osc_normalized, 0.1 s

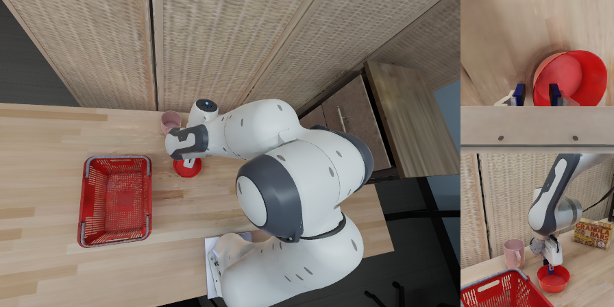R 409 148 39, -22 6 -97, -94 26 23, 35. Camera 150 251 868, 28 -31 -91, -9 -95 30

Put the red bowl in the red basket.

[-0.003, 0.001, -0.017, 0.000, 0.000, 0.000, 0.11]
